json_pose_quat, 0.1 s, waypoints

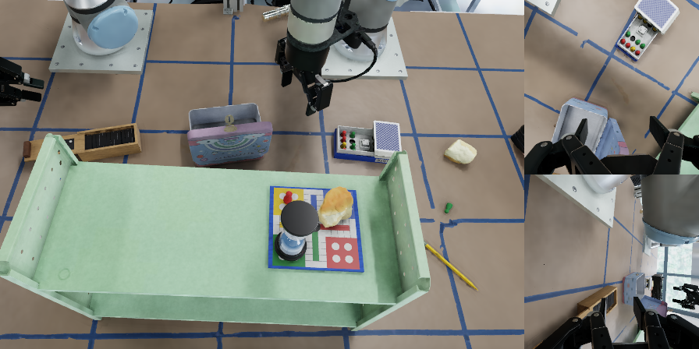R 305 -420 136, -17 85 -50, -10 49 87, 40. L 373 144 204, -1 1 -100, 86 51 0, 85. Camera 889 38 807, -49 5 -87, 1 100 5
{"right": {"position": [0.305, -0.420, 0.136], "rotation": [0.050, 0.086, -0.862, -0.497], "gripper": 0.040}, "left": {"position": [0.373, 0.144, 0.204], "rotation": [0.004, -0.494, -0.869, -0.002], "gripper": 0.085}}

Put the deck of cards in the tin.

{"right": {"rotation": [0.049, 0.087, -0.863, -0.496]}, "left": {"position": [0.372, 0.246, 0.156], "rotation": [0.000, -0.311, -0.950, 0.000], "gripper": 0.084}}
